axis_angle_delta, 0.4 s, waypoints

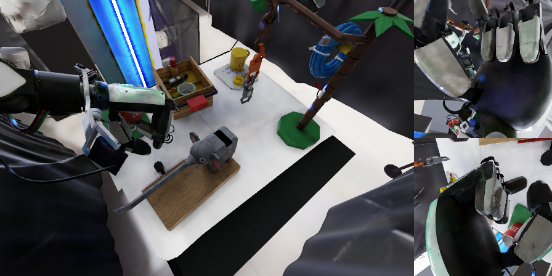R 446 -155 48, 22 -7 -97, -16 -99 4, 5, tips 16 87 74, 15 56 77, 15 73 13, 34 72 4, 50 73 -9. L 475 215 240, 34 -51 -79, 46 -64 62, 33, tips 35 -105 68, 35 -44 70, 19 -73 9, 32 -72 -5, 47 -70 -19. Camera 668 -182 402, -41 33 -85, 60 80 2

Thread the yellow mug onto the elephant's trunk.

right position: -2.9 3.2 3.1; rotation: -0.08 -0.23 0.97 8.6; gripper: 6.5; thumb: -0.3 2.0 0.5; index: 0.0 -2.1 0.6; little: 0.0 0.0 0.0
left position: 2.1 2.0 1.5; rotation: 0.68 0.73 0.09 3.6; gripper: 3.7; thumb: 0.0 0.2 0.0; index: 0.0 0.0 0.0
